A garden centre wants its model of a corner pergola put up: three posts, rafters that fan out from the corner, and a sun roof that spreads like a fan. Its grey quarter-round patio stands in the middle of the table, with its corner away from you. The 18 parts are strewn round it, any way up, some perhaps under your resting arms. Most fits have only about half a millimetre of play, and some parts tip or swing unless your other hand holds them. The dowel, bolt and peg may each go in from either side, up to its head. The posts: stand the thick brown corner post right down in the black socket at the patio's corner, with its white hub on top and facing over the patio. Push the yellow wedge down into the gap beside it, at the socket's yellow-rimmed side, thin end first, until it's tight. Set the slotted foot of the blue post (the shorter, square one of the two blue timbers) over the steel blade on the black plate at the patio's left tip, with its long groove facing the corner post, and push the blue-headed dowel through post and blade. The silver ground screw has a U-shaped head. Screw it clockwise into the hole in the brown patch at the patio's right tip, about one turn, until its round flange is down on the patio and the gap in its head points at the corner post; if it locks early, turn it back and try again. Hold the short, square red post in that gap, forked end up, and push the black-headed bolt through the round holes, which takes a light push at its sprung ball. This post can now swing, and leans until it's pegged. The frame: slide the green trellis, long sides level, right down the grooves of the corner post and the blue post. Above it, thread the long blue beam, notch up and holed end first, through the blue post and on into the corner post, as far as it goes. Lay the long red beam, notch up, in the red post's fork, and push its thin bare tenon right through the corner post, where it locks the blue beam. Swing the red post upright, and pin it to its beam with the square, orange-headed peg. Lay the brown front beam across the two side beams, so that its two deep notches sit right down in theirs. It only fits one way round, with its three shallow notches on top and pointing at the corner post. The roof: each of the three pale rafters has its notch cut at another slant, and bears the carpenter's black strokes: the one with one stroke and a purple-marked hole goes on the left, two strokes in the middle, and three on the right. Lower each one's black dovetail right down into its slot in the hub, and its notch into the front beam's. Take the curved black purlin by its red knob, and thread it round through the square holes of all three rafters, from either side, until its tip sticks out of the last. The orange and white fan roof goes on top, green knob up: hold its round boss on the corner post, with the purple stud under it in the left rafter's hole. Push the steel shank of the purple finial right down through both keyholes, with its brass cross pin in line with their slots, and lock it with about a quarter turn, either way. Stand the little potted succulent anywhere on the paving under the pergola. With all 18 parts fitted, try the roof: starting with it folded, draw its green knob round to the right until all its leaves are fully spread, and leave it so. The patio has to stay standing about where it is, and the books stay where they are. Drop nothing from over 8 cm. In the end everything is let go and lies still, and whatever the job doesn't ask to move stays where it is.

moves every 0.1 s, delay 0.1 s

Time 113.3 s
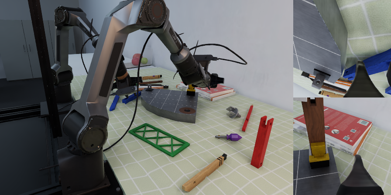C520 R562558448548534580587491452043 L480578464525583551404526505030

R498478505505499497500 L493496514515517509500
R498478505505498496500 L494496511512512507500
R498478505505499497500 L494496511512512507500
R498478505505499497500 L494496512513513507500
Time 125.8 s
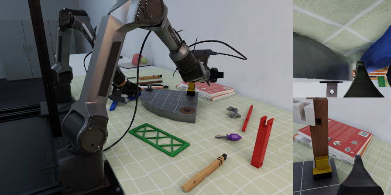C520 R562552450548528583587490452043 L480581478532569565412497547030

L501511506
L501510505
L500508504
L499506502
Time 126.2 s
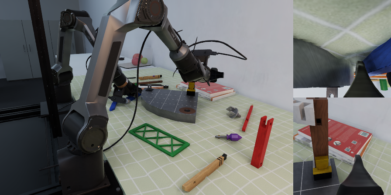C520 R562552450548528583587490452043 L481583480532569565412497547030

L498506502
L498506501
L498505501
L498505501
L498505501
L498505501
L498505501
L498505501
L498503501
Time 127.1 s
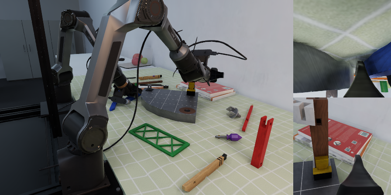C520 R562552450548528583587490452043 L481584480532570564412497547030

hold
hold
hold
L499501501499500500470
L500501500499500500470
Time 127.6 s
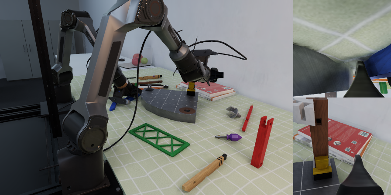C520 R562552450548528583587490452043 L481584480532570564412497547025

L500501500500500500481
L499501500500500500481
L499501500500500500481
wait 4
R490499506495496495486 L499486500
R478497513492491489486 L499471501
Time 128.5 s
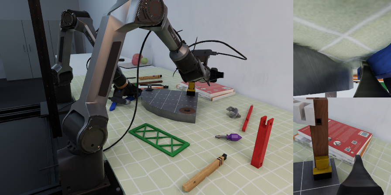C520 R562552450548528583588490453040 L481584480532570564412497547020

R481497512492492490493 L499472501
R476494514492490487500 L496476507494494498490
R473492515492489485500 L495481512488488495490
R470490515491487482500 L494481514484485493490
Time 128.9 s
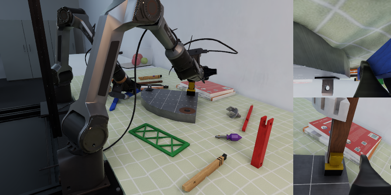C520 R555552455543530585590477463030 L479579482530572562410498544020

R467490516491486481500 L494482512483485492490
R466491516491486480500 L494482510482486491490
R466491515491486480500 L494482510482486490490
R467492514492486480500 L495481509482486489490
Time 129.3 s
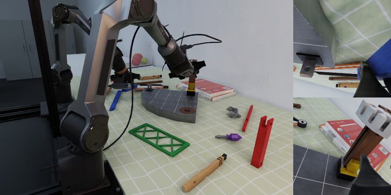C520 R545551459536531588589459479030 L477575485525580555405511529020

R467492512492486480500 L496481508483486488490
R467493512493486480500 L497480506483487487490
R467493511493486480500 L498479506483487486490
R468494511494486480500 L500478505484487485490
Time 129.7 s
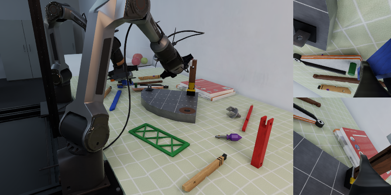C520 R535549464527532591580440497030 L475571489526586544403525508020

R468494510494487480500 L502477503484488485490
R468495509495487479500 L503477502484488485490
R468495508495486479500 L504478502483487485490
R468495508496486479500 L507479500483487485490
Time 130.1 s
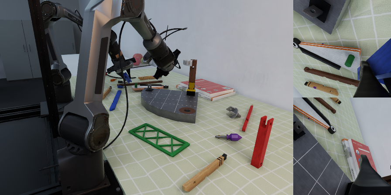C520 R523548468518533593561422515030 L474565490533589532409539485020

R469495507496486480500 L509480498483487485490
R469496507496486479500 L512480496483487486490
R469495506497487479500 L514480495482487486490
R480495503498491486500 L518480494482486487490
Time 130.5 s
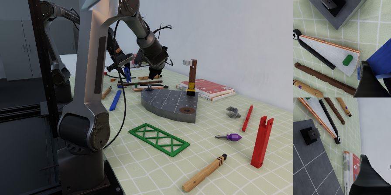C520 R514548471510534593542413527030 L474563490537590523417543465020

R491496501499496492500 L521480493482486487490
R498497499 L523480492481487488490
R500497499 L524482492480487488490
R501497499 L526484492480487489490
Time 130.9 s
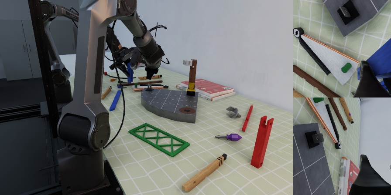C520 R509548472507535593528409532030 L478560487543590512429541443020

R501496499 L527485492481487490490
R501496499 L529484493481487490490
R501496499 L529483494480487490490
R501496499 L530481496480486489490
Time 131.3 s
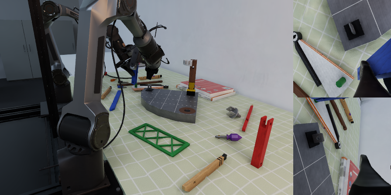C520 R509548472507535593528409532030 L486557484549587498443530423020

R501496499 L531480497480486489490
R500497500 L532478499481487489490
R500498500 L533477500481487489490
L531477502482488489490
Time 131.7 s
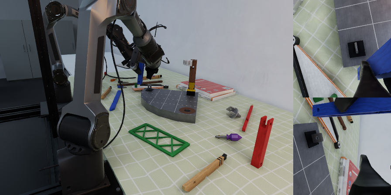C520 R509547472507535593527409532030 L494554482556582487459514410020

R501498499 L527478503485490490490
R501498499 L523479504488491491490
R500498500 L518481503492494492490
R500498500 L513488502496497494490
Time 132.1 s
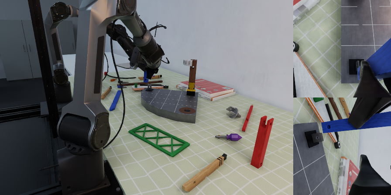C520 R509547472507535593527409532030 L501550483563575481470500404020

R500498500 L510493502498499495490
R501498499 L509496502500499495490
R501498500 L508498502500499495490
R500498500 L507500502500499496490
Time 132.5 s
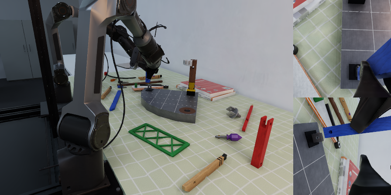C520 R509547472507535593527409532030 L503551483565573480472498404020

R500498500 L506500501500499497490
R500498500 L505497501500500497490
R501498500 L505494501500500497490
R501498500 L505493501500500497490
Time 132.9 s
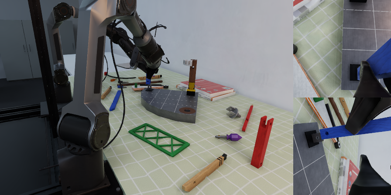C520 R509547472507535593527409532030 L503553483565573480473498404020

R501497500 L505492501500500497490
R500497500 L505492501500500497490
R500498500 L505492501500500497490
R500498500 L505492501500500497490
R500498500 L505492501500500497490
R500498500 L504493501
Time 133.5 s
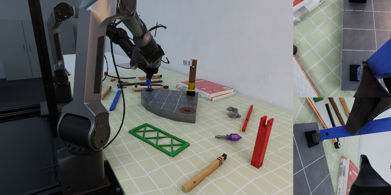C520 R509547472507535593527409532030 L503553483565573480473498404020

R501498500 L504494501
R501497499 L503495501
R501498500 L502495501
R500498500 L502496501
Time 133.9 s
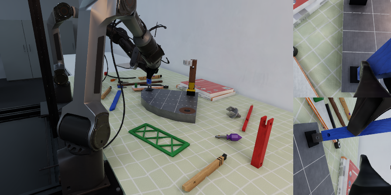C520 R509547472507535593528409532030 L504552483566572480473498404020

R500498500 L502496500
R500498500 L502496500
R500498500 L502496500
R501498500 L502496500
R501498500 L502496500
R501498500 L502497500
R500498500 L501498500
R500498500
R500498500
L500502499
L501504499501499500490
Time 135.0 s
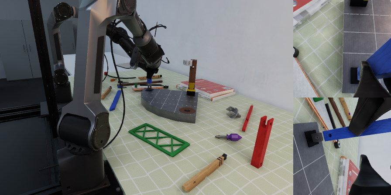C520 R509547472507535593527409532030 L504552484567572480473498404020

L500505499
L499508499
L498511498
L498510497
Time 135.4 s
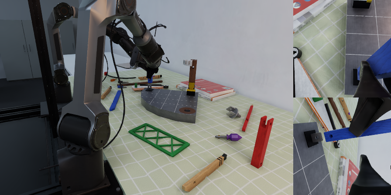C520 R509547472508535593528409532030 L505552484568571482474500403020

L498511497
L498513497
L498511498
L498509498
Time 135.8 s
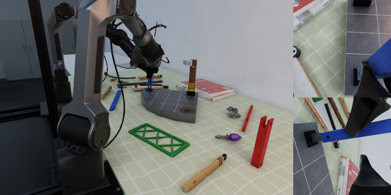C520 R509547472508535593528409532030 L505554484568571482474500403020

L498506498
L497506498
L497506498
L497506498
L497506498
L497506498
L497506498
L497506498
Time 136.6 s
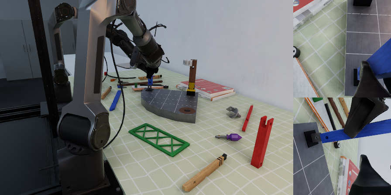C520 R509547472508535593528409532030 L505554484568571482474500403020

L497506498
L498505498
L498505498
L497505498
L497505498
L498505498
L498505498
L498505498
L498505498
L497505498
L497505498
L498505498
L498505498
L498505498
L498505498
L498505498
L498504498
L498504498
L498504498
L498504498
L498505498
L498504498
L498504498
L498504498
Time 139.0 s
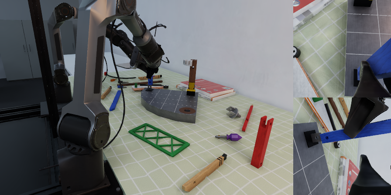C520 R509547472508535593528409532030 L505554484569570482475500403020

L498504498
L497504498
L497503498
L497502498
L496502498
L496501498
L496501498
L496501498
L496500498500500501490
L497501499
L498501500
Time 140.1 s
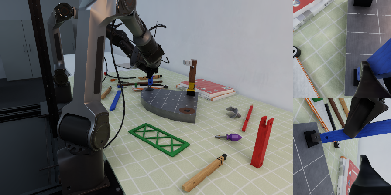C520 R509547472508535593528409532030 L505554484569571483475501403020

hold
hold
hold
hold
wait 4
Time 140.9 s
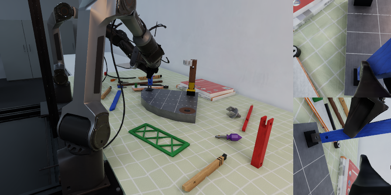C520 R509547472508535593528409532030 L505554484569571483475501403020

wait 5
L499501498
L499500498
L498500499
L501496501
L505491502500498497490
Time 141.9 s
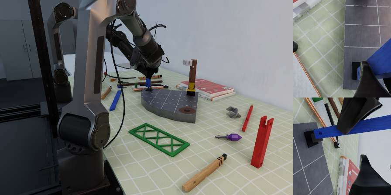C520 R509547472508535593528409532030 L502557484566573482474501404020

L506490502499498497490
L506490503499498497490
L507490503499498497490
L508490503499498497490
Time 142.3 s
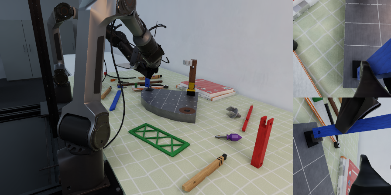C520 R509547472508535593528409532030 L502557484565574482473500404020

L508490503499498496490
L509489503499498496490
L510489503500498496490
L511489502499498496490
L511489502500498496490
L511488502500498496490
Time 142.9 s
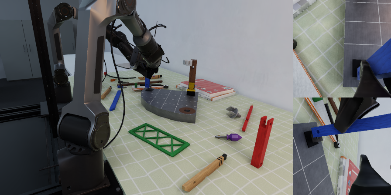C520 R509547472508535593528409532030 L502558484565574482474500404020

L512487501500498496490
L512486500500498495490
L512486500500499495490
L512486499500499495490
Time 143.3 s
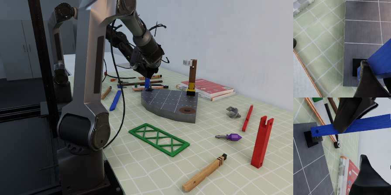C520 R509547472508535593528409532030 L502558484564575482474500403020

L512485499500499495490
L511485498500498495490
L510485498500498495490
L510485499500498494490
L510485499500499494490
L510486500500499495490
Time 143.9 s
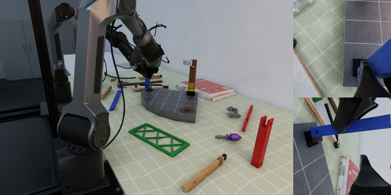C520 R509547472508535593528409532030 L502558484564575483474500403020

L509486501499498495490
L509486501499498495490
L509486501499498495490
L509486501499498495490
L509486501499498495490
L509486501499498495490
L509486501499498495490
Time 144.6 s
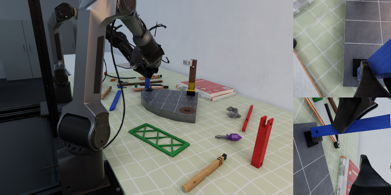C520 R509547472508535593528409532030 L502558484564574482474500403020

L509487501500499495490
L508488501500499496490
L506491501501499497490
L504493501
